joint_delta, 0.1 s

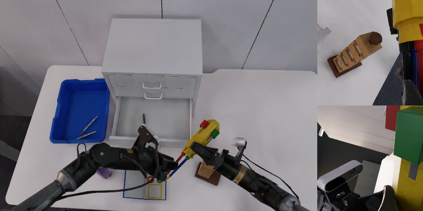R joints 26 67 -14 -36 -58 93, 224 -75 316, 54 84 6, 27 -11 -96, 44. L joints -38 73 -48 -63 43 41, 175 -1 309, 8 -83 -55, -66 -45 59, 21. Camera 1 7 1014, 46 4 -89, 2 -100 -4

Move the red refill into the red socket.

R500500500500500502456 L511491503504520502501
